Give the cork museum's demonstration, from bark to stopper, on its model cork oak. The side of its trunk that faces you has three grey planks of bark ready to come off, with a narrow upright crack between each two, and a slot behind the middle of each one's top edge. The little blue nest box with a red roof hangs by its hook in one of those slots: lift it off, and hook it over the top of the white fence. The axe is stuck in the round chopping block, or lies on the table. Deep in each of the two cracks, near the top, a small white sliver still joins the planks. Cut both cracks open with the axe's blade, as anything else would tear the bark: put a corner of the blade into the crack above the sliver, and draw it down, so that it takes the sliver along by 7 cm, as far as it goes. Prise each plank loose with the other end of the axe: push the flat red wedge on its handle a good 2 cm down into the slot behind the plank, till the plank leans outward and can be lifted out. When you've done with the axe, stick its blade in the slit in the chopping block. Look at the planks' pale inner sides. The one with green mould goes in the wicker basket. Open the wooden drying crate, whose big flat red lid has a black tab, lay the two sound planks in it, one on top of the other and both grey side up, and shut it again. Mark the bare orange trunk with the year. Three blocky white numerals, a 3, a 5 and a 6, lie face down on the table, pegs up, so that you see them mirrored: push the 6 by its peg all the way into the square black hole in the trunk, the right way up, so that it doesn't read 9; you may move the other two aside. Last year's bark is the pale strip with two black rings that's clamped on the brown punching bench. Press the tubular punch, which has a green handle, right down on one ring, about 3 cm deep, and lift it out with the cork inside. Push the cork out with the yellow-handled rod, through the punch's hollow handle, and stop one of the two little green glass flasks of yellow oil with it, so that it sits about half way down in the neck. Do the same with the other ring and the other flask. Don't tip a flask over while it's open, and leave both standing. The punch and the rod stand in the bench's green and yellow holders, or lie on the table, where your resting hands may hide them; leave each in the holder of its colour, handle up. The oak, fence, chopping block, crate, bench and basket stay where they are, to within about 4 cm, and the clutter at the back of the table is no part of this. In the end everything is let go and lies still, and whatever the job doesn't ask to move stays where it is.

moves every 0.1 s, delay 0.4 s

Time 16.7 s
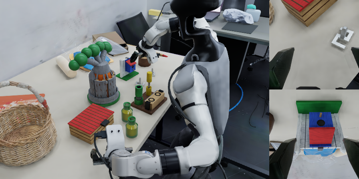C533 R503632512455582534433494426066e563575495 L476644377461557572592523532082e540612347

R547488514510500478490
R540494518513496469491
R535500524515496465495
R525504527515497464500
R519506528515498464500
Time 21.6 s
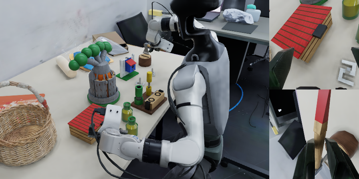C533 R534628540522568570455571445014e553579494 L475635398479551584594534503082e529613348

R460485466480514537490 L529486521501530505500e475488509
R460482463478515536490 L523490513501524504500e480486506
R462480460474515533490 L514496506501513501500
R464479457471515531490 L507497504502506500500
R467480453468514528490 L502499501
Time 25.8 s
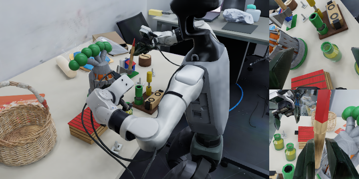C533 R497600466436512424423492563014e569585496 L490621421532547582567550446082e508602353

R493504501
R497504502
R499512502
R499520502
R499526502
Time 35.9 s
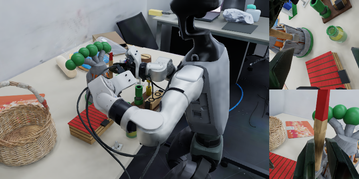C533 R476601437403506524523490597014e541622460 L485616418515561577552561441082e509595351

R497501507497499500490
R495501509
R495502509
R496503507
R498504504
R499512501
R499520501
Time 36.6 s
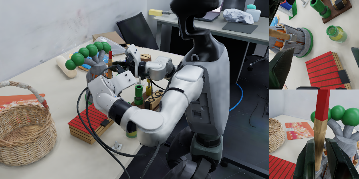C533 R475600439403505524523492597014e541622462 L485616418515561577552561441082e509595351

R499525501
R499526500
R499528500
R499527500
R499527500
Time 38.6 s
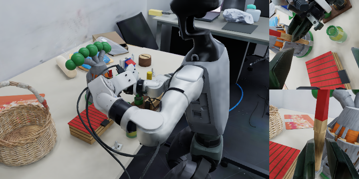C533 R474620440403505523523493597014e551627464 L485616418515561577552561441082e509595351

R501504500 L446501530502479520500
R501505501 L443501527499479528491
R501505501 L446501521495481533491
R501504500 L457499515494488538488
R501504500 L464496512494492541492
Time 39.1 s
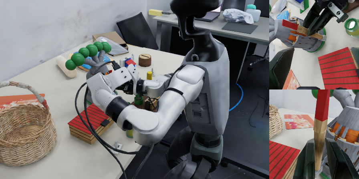C533 R474620441403505523523493597014e551627464 L475614424500557582551571452082e506597353

R501504500 L474494509493500542490
R501504500 L480490509494505543493
R501504500 L487490509493511542490
R501504500 L493491510493515541493
R501504501 L499493510492519539490
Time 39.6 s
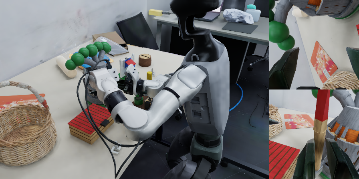C533 R474620441403505523523492597014e551627464 L456613432455548575520587456065e501599359

R501504501 L502492509492521538493
R501504500 L508492507492524536492
R500504500 L513492505491525534495
R500504500 L518490501490527532500
R501504500 L523489499490529531500
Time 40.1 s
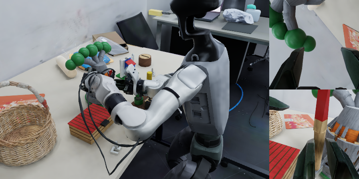C533 R474620441403505523523492597014e551627464 L453610436448525582460577451050e501599359

R501504501 L528487494490531529500
R501504501 L532486490489531528500
R500504500 L538483486489531526500
R500504500 L543481484490532525500
R503493496 L539481487493527521500
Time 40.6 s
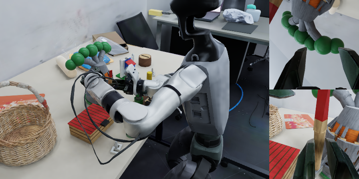C533 R474620441403505523523492597014e551627464 L461606437475517595414542470044e501594357

R506482492 L533485489494522517500
R508469489498498499490 L519490495497513510500
R507458487496496502490 L509494498499506506500
R501462492491487505490 L502497500500502503500
R495472498488479507490 L500498500
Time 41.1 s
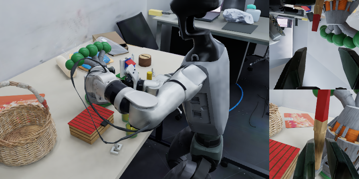C533 R475621440403508524523490597014e551627464 L477600430510529595401508508044e505584354

R493475504487475508490
R494469502485473509490
R497464502485472509490
R500461503485471509490
R505453502483468508490
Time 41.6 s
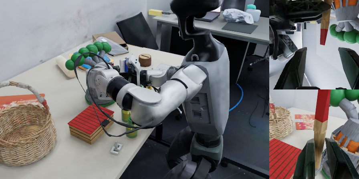C533 R476612438401511507507496600014e550624468 L481598429516532593401502516044e506581353

R508447503482465507490
R509447502484470506490
R509452502486476504490
R506467501491486504490
R503478502495494504490
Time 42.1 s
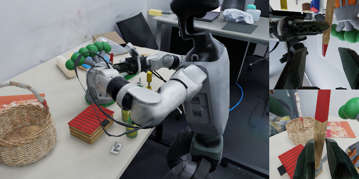C533 R476603440408504462463515591014e554618480 L481598429516532593401501517044e506581353

R500484502497499504490
R499485502498500504490
R499485503499501504490
R499485503499501505490
R499488502499501504490
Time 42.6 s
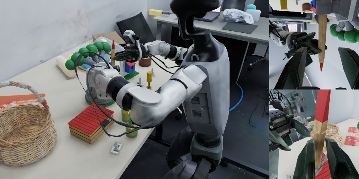C533 R479593440421497439440527575014e554612486 L481598429516532593401501517044e506581353

R500492501
R500495500
R500497500
hold
hold
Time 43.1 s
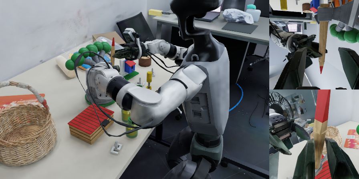C533 R479590441421494439440526575014e553612486 L480598429516532593401501517044e506581353

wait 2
L501502507
L501505514499499501500
L502508518
L502512518496500501500
L502513518496500501500
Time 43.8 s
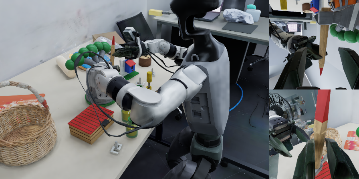C533 R479589441421493439440526576014e553612486 L481598430516532593401501517044e506582354

L501513518496499501500
L501511510497499501500
L502507504
L501505500498500500460
L502503500499500500460
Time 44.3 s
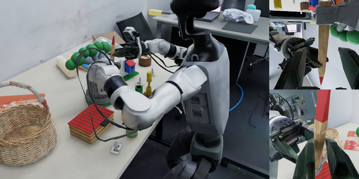C533 R479589441421493439440526575014e553612486 L481599438515532593401499516044e501588357

L501503500499500500470
L501502500499500500486
L501502500499500500486
L501502500499500500486
L501502500
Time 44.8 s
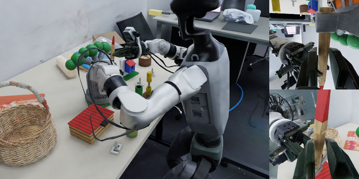C533 R479589441421493439440526576014e553612486 L481601440514534593401499516014e500589359

hold
hold
hold
R501500500500500500526
R501500500500500500526
R500501499500500500520
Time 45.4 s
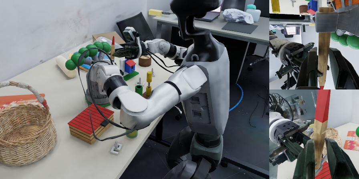C533 R479589441421494439440526576014e553612486 L481601440514534593401498516014e500589359

R499504500 L499495501
R499504501 L499496501
R499504501 L499496501
R499504501 L499497501
R500503501
R500503501
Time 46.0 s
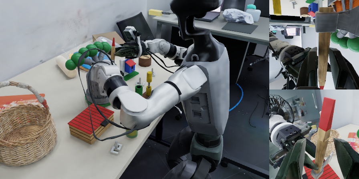C533 R479588440421492439439526575038e553612486 L481602440514536592401500516014e500589359

R508503507
R516503512
R522503521501502499500 L500497500503499493490
R523503527502505499500 L500494500506498487490
R515510540506514495500 L501491499511496475490
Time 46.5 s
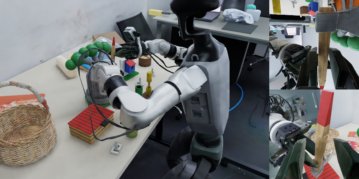C533 R479589441421493439440526575038e554612486 L481602440514535593401499516014e500589359

R508515549509521492500 L502488499514495468490e504502496
R505516554511525487500 L501486499516495463490e504503496
R506517555511525483500 L501486498516495461490
R510514550511524481500 L499490496516496459490
R512513546510523480500 L498488496517496459490
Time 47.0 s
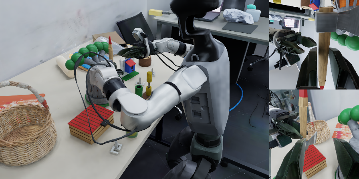C533 R486596454413503450452524584038e567609490 L481600440516525595402515513014e500590358

R513509535508518483500 L495485497518496461490
R512505526505513486500 L494484496518496461490
R507502515502507492500 L492485496519497461490
R503500507500503497500 L490486495519497461490
R501498503 L488487496520497461490
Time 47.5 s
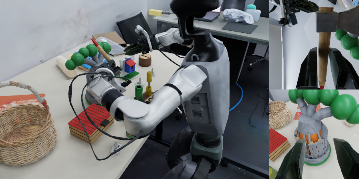C533 R489603477407534488492513599038e574600494 L480595438513492599423562515014e502593357

R500498503 L487488495520497462490e506522502
R500498503 L486489496522498462490e506525504
R500498503 L487489497522498463490
R500499502e497505499 L485490498523498464490
Re497506499 L485494499523498464490
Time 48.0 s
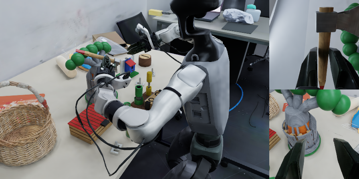C533 R491604481410543496500509600038e575596495 L474590436493463593465588533014e503599357

L484497501523498464490
L485500503523498464490
L486503506523497464490
L487503508524497465490
L489503511524495467490e506528535
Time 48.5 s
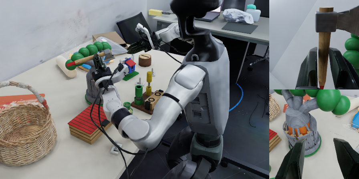C533 R491604481409542496500510599038e574597495 L465586435462444574507578562014e505610361

L490505513523494468490e507526542
L493505514521490468490
Re496507499 L496504514520488469490
Re496507499 L503505517518486469490
L506506517516485469490
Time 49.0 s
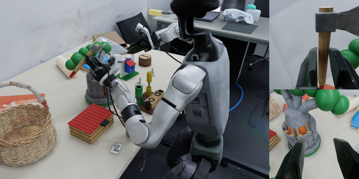C533 R491604481410543496501510599038e574597495 L456588436427451547531538587014e507621373

L512506517511485471490
L514507516506485473490
L513511518502491483490
L510513520500497493490
L507508515
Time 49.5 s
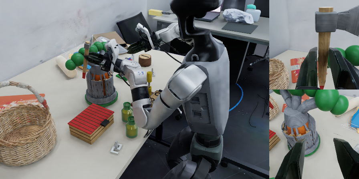C533 R491604482410543497501510599038e574599494 L454591442402483514515494599014e510626399

L509498512501502502490
L509492508501503503490
L509491508502503504490
L508491508502503504490
L508490507502503504490
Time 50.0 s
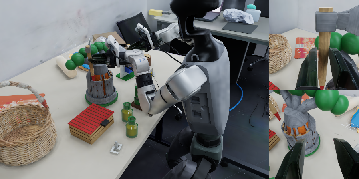C533 R491604482410543497501510599038e574599494 L455598446400506500499490599014e514623413

L507493506501503503490
L505495504501502502490
L503496502
L501498501
hold
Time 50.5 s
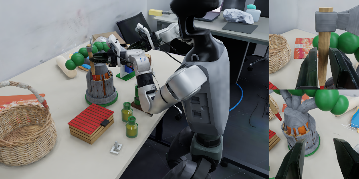C533 R491604481410543496501510599038e574599494 L457597447400505501501489599014e515623413

hold
hold
L502502503500502500490
L504505505500505501490
L504505504500504501490
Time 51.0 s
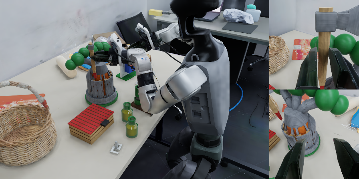C533 R491604481410543496501510599038e574599494 L457596448400503502502489599014e515623413

L502503501
L500505501
Re499499500 L500505500e499502496
L499508500
L499511500
L499514501
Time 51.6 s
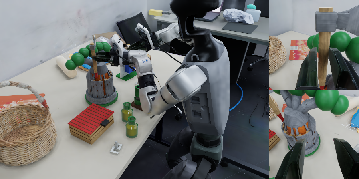C533 R491604481410543496501510599038e574599494 L459596450400502506506488599014e515624412

L499517501
L499519501
L499520501
L499519500
L498516497
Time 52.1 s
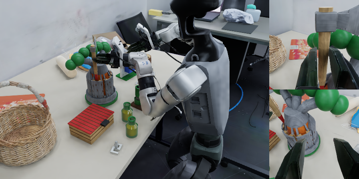C533 R491604481410543496501510599038e574599494 L459599450400501506506488599014e516625410

L498513494
L498509494
L498509495
L498509496498499498490
L498509497498499498490
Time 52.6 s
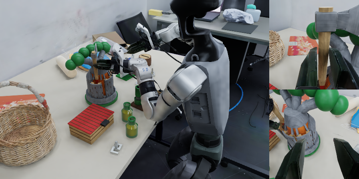C533 R491604482410542497501510599038e574599494 L459605450400501507507487599014e517627408

L498509497497499498490
L498509497497499498490
L498508497497499498490
L499508498497499498490
R499502502504497502500 L499499497497499498490
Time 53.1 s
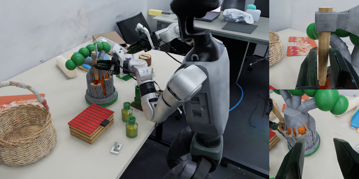C533 R491604482410543497501510599038e574599494 L459605450400500508508486599014e517628407

R498504505509494504500 L499490496498498498490
R502503504516490498500 L499478495499497498490
R506499501521487492500 L499468493501497499490
R510498498518489486500 L499470490
R512499497513494485500 L500471491
R510502496505497489500 L505473500502509501490
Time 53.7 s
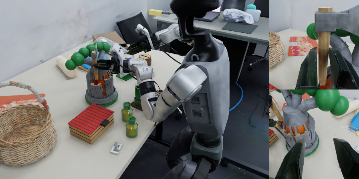C533 R491605482409541495496504600038e574598494 L459603450400501508508489599014e517627408

R507506497501499493500 L510472508501516503490
R503506500499500496500 L518470516500526506490
R501504501 L524468519500532508490
R501502501 L527472519500534508490
R501502501 L527478518501533507490
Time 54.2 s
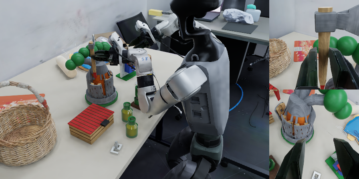C533 R493602481416554494482483597038e573589496 L459593446400502508508491599014e513623411

L524484517502532506490
L521487517503532505490
L517491515503532503490
L515492514503532502490
L512495512503531502490
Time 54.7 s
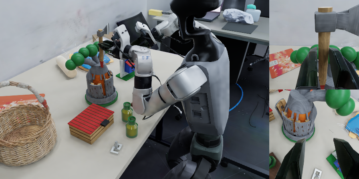C533 R494603481417556494482483597038e572589496 L467584454413495550550497587014e508621407

L508497510503530502490
L506497507503530502490
L505496505503531502490
L504498501503531502490
L503499498502531502490
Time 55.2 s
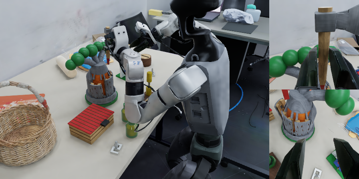C533 R494603481417556495482483597038e572589496 L472584461446493584584502555014e502620396

L503501494501533504490
L503501491501535505490
L501501490501529504490
L500500490501523504490
L500501488500522505490
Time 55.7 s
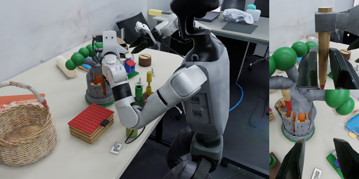C533 R494603481417556495482483597038e572589496 L475588464491496600600503509014e498616387

L500502486500523505490
L492506493501516504490
L486509501502508503490
Re498505500 L489503503503502502490
Re498505500 L494496500503500502490
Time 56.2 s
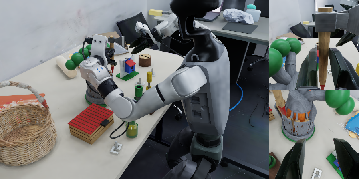C533 R494603481417556494482483597038e572589496 L477593461534501594594506466014e493609388

L499490499504500502490
L499489499504500502490
L499489499504500502490
L499489499504500502490
L499490499503500502490
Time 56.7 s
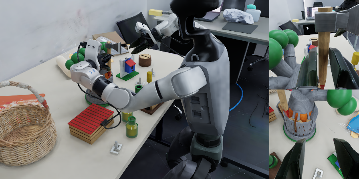C533 R494603480418556493481485597038e572590496 L474598461543503590590505457014e492605394

L499491499
L499494500
L500497500
hold
hold
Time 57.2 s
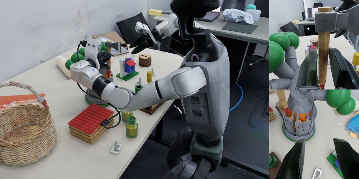C533 R494603481418556494482484597038e572590496 L474597461543502590590508457014e491605394

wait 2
L500502500500500501490
L500504499500500502490
L499504499
L499504500
L499507500
L499510501
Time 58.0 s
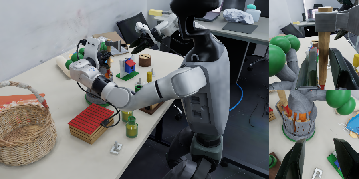C533 R494603481417556494482484597038e572590496 L474595461543501590590509457014e491604394

L499513501
L499514501
L499516501
L500519502
L500521502
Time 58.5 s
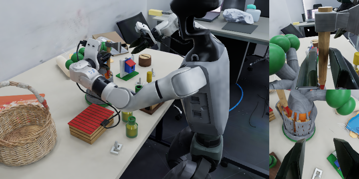C533 R494603481417556494482484597038e572590496 L473596460544501590589511456014e492605394

L500523501e501502500
L502519499e501503495
L504516498
L503515499496498499490
L502514500496499499490
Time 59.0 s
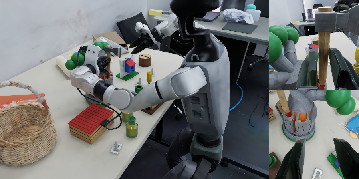C533 R494603481417556494482484597038e572590496 L473602461544500590589511456014e492607395

L501514500495499498490
L500514500495499497490
L501514500495499497490
L500514500495499497490
L501514500495500498490
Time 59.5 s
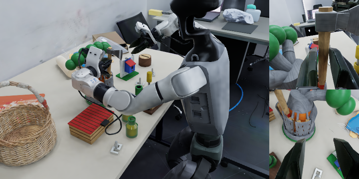C533 R494603481417556494482484597038e572590496 L474603460544499590589515457014e492607393

L500514500495500498490
L500514500495500498490
L500506500496500498490
L501498500497500498490
L501491500
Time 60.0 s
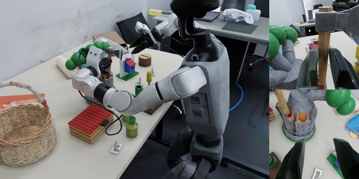C533 R494603481417556494482484597038e572590496 L474603460543499590589515457014e493607393

L501483499500500500490
L502476498
L502469499505502503490
L513471504505497503490
L524473508504492503490
